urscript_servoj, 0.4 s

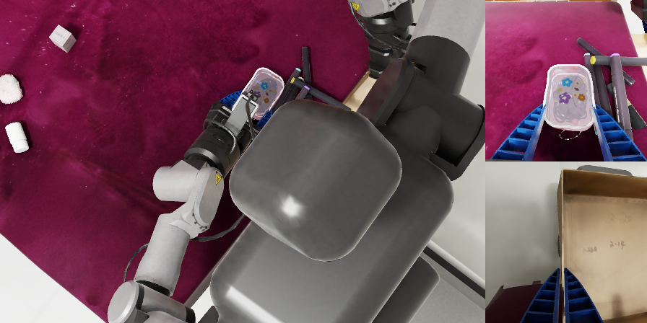R joints -25 -74 81 -76 73 -53 -97, 31 -425 -39, -52 20 -83, 7 98 20, 6. L joints -37 17 -70 -77 -114 -23 -47, 249 -195 25, 5 -82 -57, -100 -5 -1, 62. Camera 63 100 1492, 9 -12 -99, -81 -59 0
servoj([-0.4346, -1.2949, 1.4080, -1.3180, 1.2729, -0.9214, -1.6984]) # right
rq_move(241) # right
servoj([-0.6398, 0.2946, -1.2264, -1.3476, -1.9953, -0.3998, -0.8190]) # left
rq_move(101) # left

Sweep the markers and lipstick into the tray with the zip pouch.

rq_move(255) # right
servoj([-0.6146, 0.2579, -1.2346, -1.3610, -2.0796, -0.4214, -0.8704]) # left
rq_move(127) # left
